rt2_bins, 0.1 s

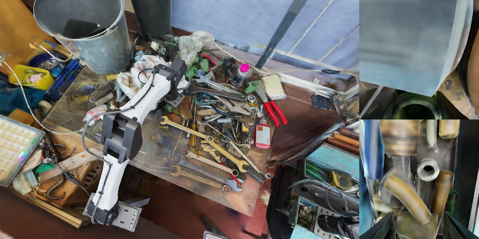R 188 -562 -78, -1 -9 -100, -99 16 -1, 50. L 499 139 44, 12 0 -99, -39 -92 -4, 37. Camera 154 0 753, 36 11 -93, 28 -96 -1

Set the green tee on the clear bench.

0 128 128 128 128 128 128 126 128 128 128 128 128 128 255
